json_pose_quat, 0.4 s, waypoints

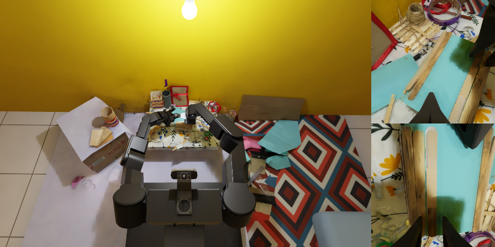R 584 -26 99, 17 11 -98, 98 1 18, 21. L 611 59 98, 40 -70 -59, -87 -50 0, 0. Camera -115 -2 1321, 49 0 -87, 0 -100 1
{"right": {"position": [0.584, -0.026, 0.099], "rotation": [0.022, 0.696, 0.710, 0.102], "gripper": 0.021}, "left": {"position": [0.611, 0.059, 0.098], "rotation": [0.226, 0.770, -0.448, 0.394], "gripper": 0.000}}

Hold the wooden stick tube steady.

{"right": {"position": [0.559, -0.020, 0.122], "rotation": [0.001, 0.674, 0.732, 0.100], "gripper": 0.022}, "left": {"position": [0.612, 0.060, 0.103], "rotation": [0.225, 0.773, -0.449, 0.387]}}
